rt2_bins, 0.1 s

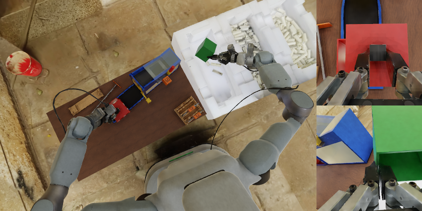R 527 -380 291, 51 78 -36, 60 -62 -50, 3. L 436 236 320, 15 -48 -86, -95 -30 1, 20. Camera 275 58 1493, 8 -4 -100, -38 -92 0

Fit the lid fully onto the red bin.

0 128 129 130 123 132 134 255 135 132 125 129 128 128 255
